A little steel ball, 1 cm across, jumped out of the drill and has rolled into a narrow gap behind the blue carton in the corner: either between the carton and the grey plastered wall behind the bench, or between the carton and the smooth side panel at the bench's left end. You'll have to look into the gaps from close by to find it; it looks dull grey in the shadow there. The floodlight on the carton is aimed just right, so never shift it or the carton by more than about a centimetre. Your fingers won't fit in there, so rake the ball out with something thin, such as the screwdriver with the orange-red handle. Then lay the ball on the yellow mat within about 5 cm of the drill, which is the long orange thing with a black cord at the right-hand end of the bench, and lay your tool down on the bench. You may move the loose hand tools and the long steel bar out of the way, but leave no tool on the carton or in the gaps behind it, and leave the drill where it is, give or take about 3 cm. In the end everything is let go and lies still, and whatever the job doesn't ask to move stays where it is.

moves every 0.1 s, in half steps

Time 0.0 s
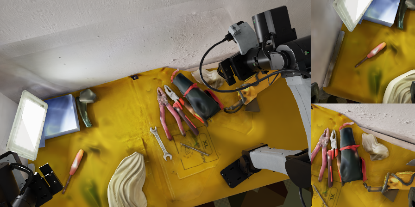C571 R557661337475588541585500552098 L423660256473588538584502554098

L501508513502502501460
L501516524502502501460
L503536553504506501460
L506550578506510502477
L507570613509512504487
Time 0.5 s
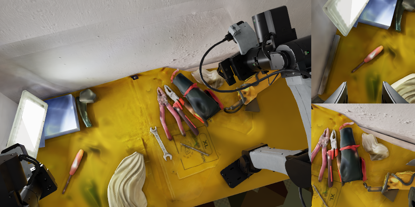C571 R557661337475588541585500552098 L424666263474588540586502551036

L506578636514514504500
L506580650518516505500
L504576656520516506500
L504574659523518506500
L507574659524520507500
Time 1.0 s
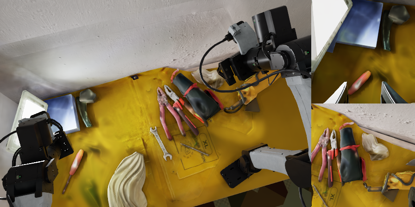C571 R557661337475588541585500552098 L426685290477586546590501543036

L507574659523520506500
L510574658523520506500
L507566659523520506500
L503552661524518507500
L498530650524516507500
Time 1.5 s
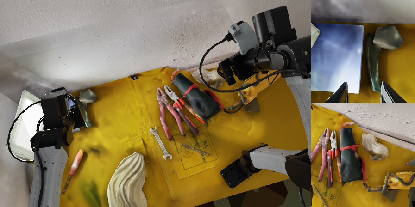C571 R557661337475588541585500552098 L426705317481582554594501533036

L497522635523514506500
L497512602517512504500
L499510577512510503500
L500504550509508501500
L500502536506506502500
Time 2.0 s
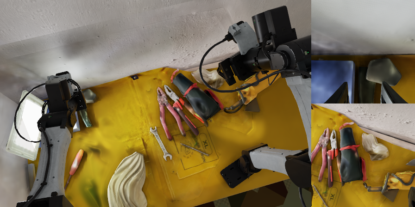C571 R557661337475588541585500552098 L425709333482578560596500529036

L502500523506506502500
L502498518504504501500
L503500514
L501502513
L501502513
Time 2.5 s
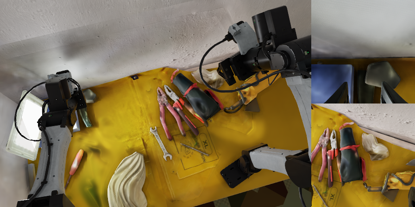C571 R557661337475588541585500552098 L425709334482577561596500528036

L501502513
L501502510
L501500506
L499498504
hold
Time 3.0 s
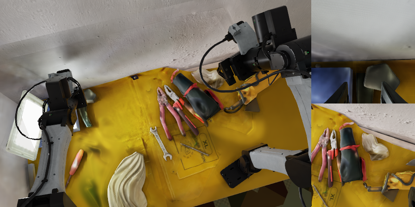C571 R557661337475588541585500552098 L426709336483576562596500527036

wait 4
L504508491497498501500
L507514483495496504500
L512528465491492506500
L519544446486486507500
L523552422481480511500
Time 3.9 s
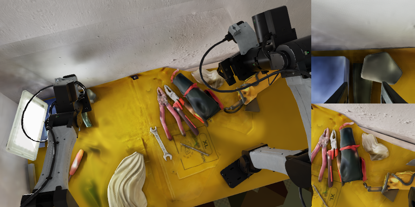C571 R557661337475588541585500552098 L429718331481581556596504528036

L523538415483474515500
L519520414488472518500
L514510421491472518500
L504504433494472516500
L497502443496474514500
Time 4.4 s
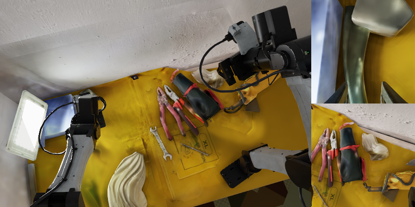C571 R557661337475588541585500552098 L436729317470585543592515536036

L492492458499480512500
L491484467501484510500
L488476478502488508500
L489472481503490507500
L491472482504492505500
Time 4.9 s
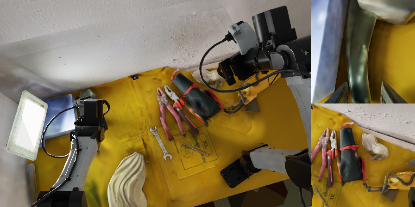C571 R557661337475588541585500552098 L436731314465585540590518540036

L491474482504492505500
L492474483502492504500
L491474484502494504500
L493476488502494504500
L496488488
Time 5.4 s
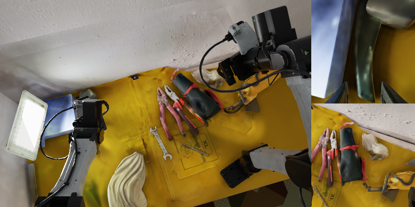C571 R557661337475588541585500552098 L435727313463583541588518543036

L498500489
L499510490
L500508493
L499506497
L500504500
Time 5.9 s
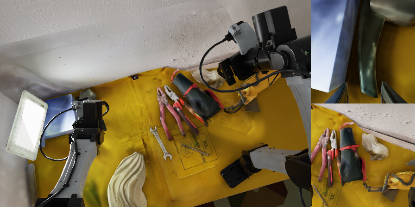C571 R557661337475588541585500552098 L435727312462583540588520543036

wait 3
L498508503
L497512505
L493522510
L493532514
L489544519
L490552522
L490544522
L490532522
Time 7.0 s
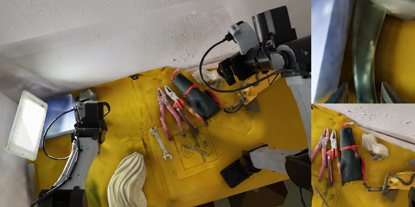C571 R557661337475588541585500552098 L434733312462584538588521543036

L490518522
L493510522
L492510519
L493510517
L493510517
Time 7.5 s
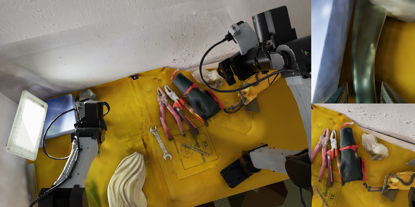C571 R557661337475588541585500552098 L434734313461584539588520543036

L494510516
L497510512
L501504510
L503502507
L502502504
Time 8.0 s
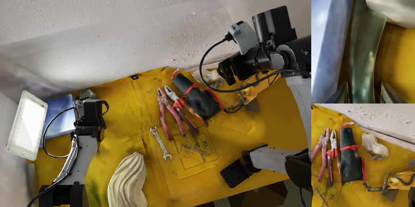C571 R557661337475588541585500552098 L433735315462583540588520543036

hold
hold
L499502497500500500464
L499502497500500500464
L502502497498502499478
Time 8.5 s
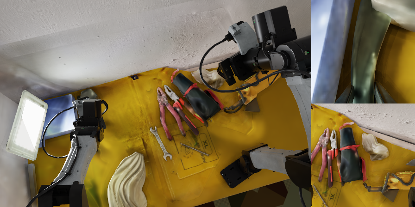C571 R557661337475588541585500552098 L432735316462583540588519544022

L505502496497502501478
L505502496497502501478
L505502496
L502502497
L501502496
L501502496
L502502497
L501502496
L501502496
L499502497
hold
L504498493
L508494491
L519488479
L528482468
L544480445
L555478431
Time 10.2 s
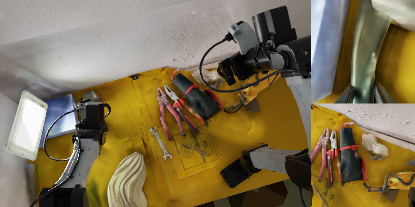C571 R557661337475588541585500552098 L436735311462584540588519543022

L560478420
L559478419
L553478420504494501490
L548478424506494502490
L538480436508492503490
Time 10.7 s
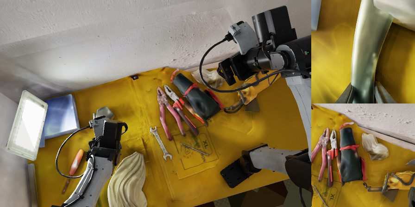C571 R557661337475588541585500552098 L449735296464585538590520539022

L530484448511492502490
L518488462511490502490
L512492472509490501490
L506494480508490503490
L504496483506492502490
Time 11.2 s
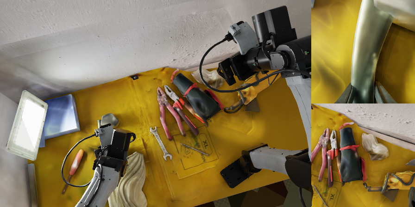C571 R557661337475588541585500552098 L453735290463584540589521540022

L501496484506492502490
L501496484504494501490
L501496484504494498490
L500496486503494499490
L500496486503494499490
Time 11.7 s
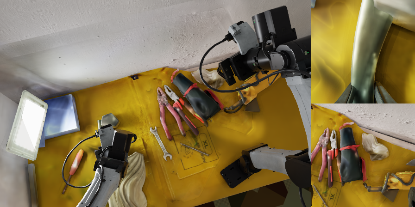C571 R557661337475588541585500552098 L453735290462583540589521541022

L500496486503494499490
L499496487
L498496492
L495496497
L496496499
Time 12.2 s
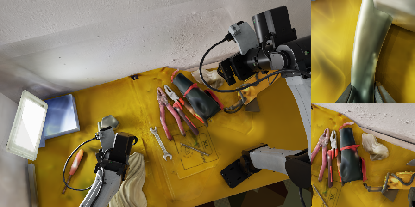C571 R557661337475588541585500552098 L454735288462583540588519543022

L496496499
L496496499
L496496499
L494496501
L494496501
L496496502
L496496502
L496496502
L496496502
L497496501
L499496502
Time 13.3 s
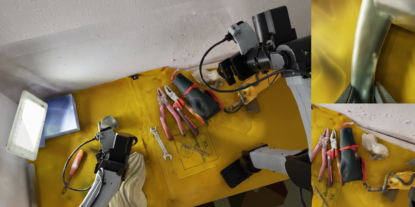C571 R557661337475588541585500552098 L454735288462584540588519543022

L498496503
L498498503
L498496503
L498498503
L498498503502500501514
L499498504502500501509
L501498503500500500507
L508500506502500494500
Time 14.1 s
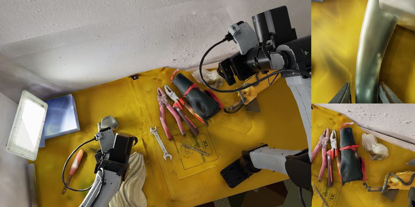C571 R557661337475588541585500552098 L452734287459582539587523543031

L510500507502500494500
L510500507502500494500
L510500507502502494500
L508500506502500494500
L508500506502502494500
L508500506502500494500
L507500504
L505500503
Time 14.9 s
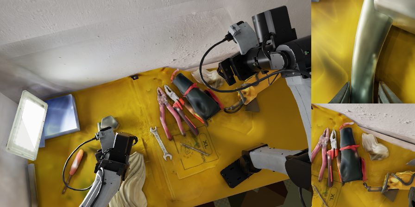C571 R557661337475588541585500552098 L453734288461583540588520543030

hold
hold
hold
L499492497
L502482494
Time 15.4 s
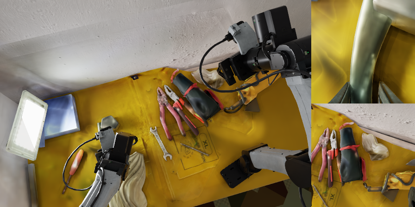C571 R557661337475588541585500552098 L454734288462583540588520543030

L510458492498498499500
L517438492498498496500
L537426491492492490500
L553428485487486484500
L569442479475476476500
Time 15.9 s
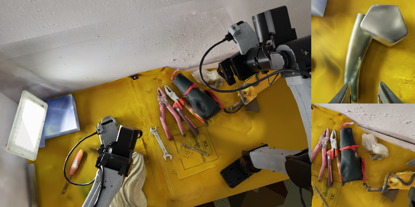C571 R557661337475588541585500552098 L461719291466585540587512547030

L578460470465470469500
L584484465457464467500
L587508457450462464500
L591524450445462463500
L594526452448462463500
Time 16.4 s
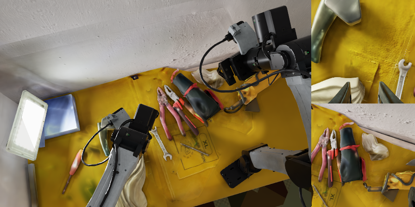C571 R557661337475588541585500552098 L480709293484596523578498562030

L599530456448460463500
L605534457448460463500
L608536461449460461500
L608536461449462461500
L609540462451462462500
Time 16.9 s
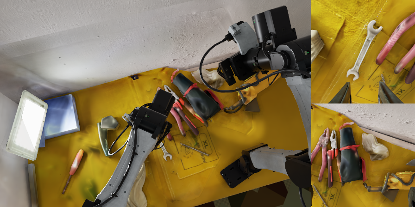C571 R557661337475588541585500552098 L502711293509600503561492578030

L612544466450464464500
L607560466452466468500
L603570468455470470500
L584576467460474478500
L573574477469480482500
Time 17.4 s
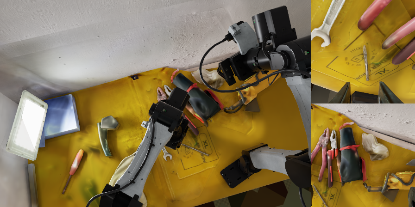C571 R557661337475588541585500552098 L522718291530595488545497589030

L550560486477486487500
L536546490484490492500
L518538491488494497500
L510534492488496499500
L507534490490498501500
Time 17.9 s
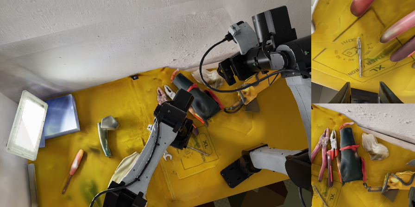C571 R557661337475588541585500552098 L527721291536592487540498592030

L503534488489500502500
L503536485489500502500
L503536485489502502500
L502532487489502502500
L499528487492502502500
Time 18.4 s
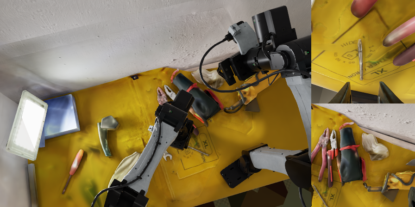C571 R557661337475588541585500552098 L527725290535592484540501592030

L498514492
L498498496
L500490500
L500490500
L499492502
L499492502
L500492500
L499492502
L499492502
L500492500
L499492502
L501492503
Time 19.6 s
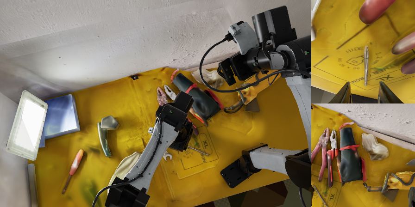C571 R557661337475588541585500552098 L527727289535592481540504591030

L502490504
L502490504
L501490503
L501490503
L501492503
hold
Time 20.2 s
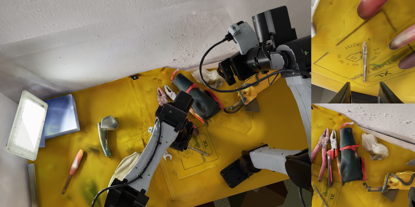C571 R557661337475588541585500552098 L527725289535592482540502591030

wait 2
L502508501
L502512501
L503520499
L501528498
L502532494
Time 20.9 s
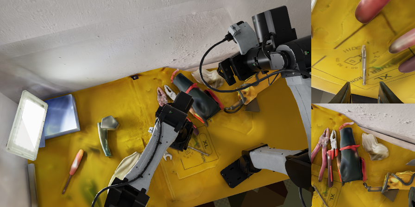C571 R557661337475588541585500552098 L527727289535592482540502591030

L503530495
L507526497
L507524497500502500500
L506522499
L504524498
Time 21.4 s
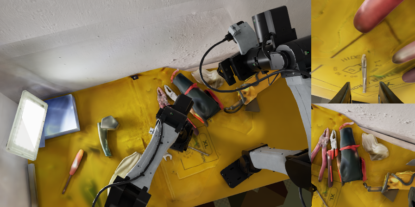C571 R557661337475588541585500552098 L528731289535592482541502591030

L503530495
L500534493
L500536493
L500534493
L502534494
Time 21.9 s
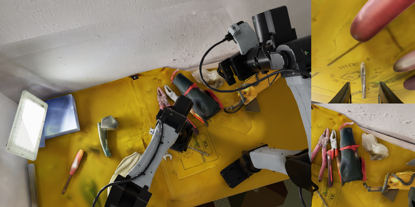C571 R557661337475588541585500552098 L528734289536592483541501591030

L500536493
L500534493
L500534493
L500528493
L500526493
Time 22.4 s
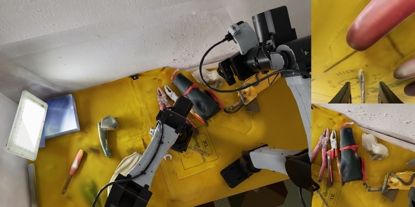C571 R557661337475588541585500552098 L528735290536592483541500591030

L499526490
L498526489
L498526489495500504500
L498526489495500504500
L498522492
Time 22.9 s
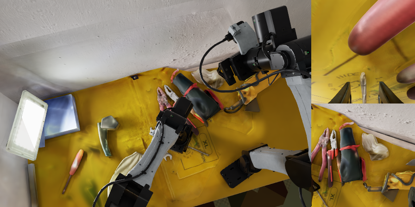C571 R557661337475588541585500552098 L528736289536592483541501591030

L499518494
L498514496
L497514498
L497512498
L497512498
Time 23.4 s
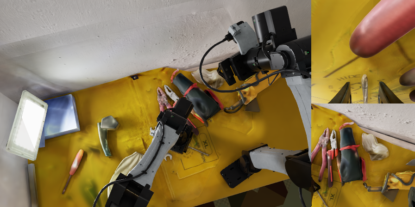C571 R557661337475588541585500552098 L528737289535592482541501591030

L497510498
L497510498
L497510498499500502469
L497510498499500502469
L495510497496500502489
L494508494496500502495
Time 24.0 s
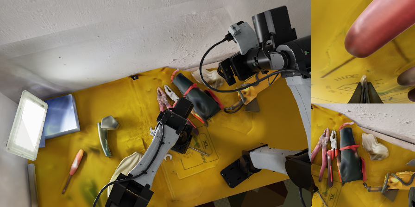C571 R557661337475588541585500552098 L529737289536592483541501591005

L494508494496500502495
L494508494496500502495
L494508494
L494508494
L496508495
L496508495
L496508495
L496508495
L496508495
L496508495
R500500500500500500460 L496498495
R500500500500500500460 L497486493
R500500500500500500460 L487462494498502506495
R500500500500500500467 L476436493501502510495
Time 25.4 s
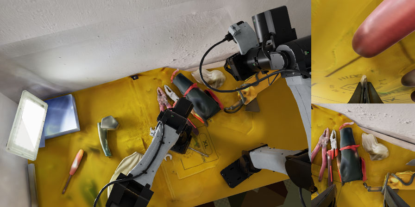C571 R557661337475588541585500552041 L528737288534592481541504591005

R500500500500500500477 L451402498509504516495
R500500500500500500493 L432374505518506519495
L406354514528508526495
L385332529538510530495
L372338544543512536495
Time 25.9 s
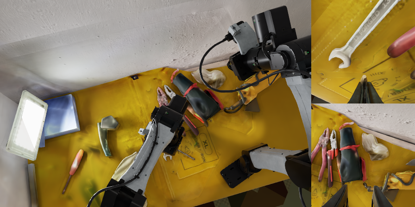C571 R557661337475588541585500552026 L513725287515597483544509589005

L366358550544514542495
R487508501499500504500 L364386556544516546495
R474518499499502509500 L362404559542516549495
R444538501498504521500 L360404565545516552495
R414548503499506531500 L359400572548518551495
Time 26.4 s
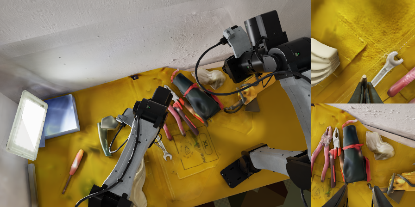C571 R553667336473589537585504552026 L488716295484599498549510586005

R382558508502510544500 L359396574549518552495
R360564515502512554500 L362394581552518552495
R349566522502516562500 L365396588555518551495
R341560529504518565500 L366396589557518552495
R335552532507520569500 L366390593558518553495
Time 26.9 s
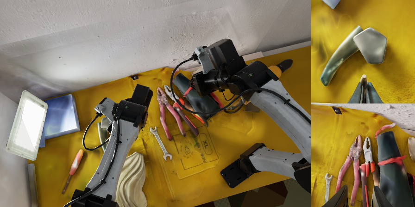C571 R530688333454582534584527547026 L462712304455588515556514582005

R331548534506520571500 L368384597561518553495
R329550540503518572500 L367378601563518554495
R329550544501516570500 L367372601564518555495
R330544550499514569500 L368370604565518558495
R329536552499510567500 L370366605565518558495
